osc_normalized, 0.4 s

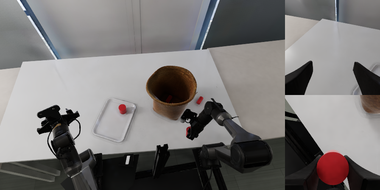R 113 -230 85, -14 26 -96, 79 -56 -27, 44. L 172 393 280, 75 44 -50, 46 -88 -10, 79. Camera -182 21 972, 53 -1 -85, -6 -100 -2

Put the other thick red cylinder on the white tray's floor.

[-0.085, 0.349, 0.052, 0.004, 0.057, 0.025, 1.00, 0.000, 0.000, 0.000, 0.000, 0.000, 0.000, -0.60]
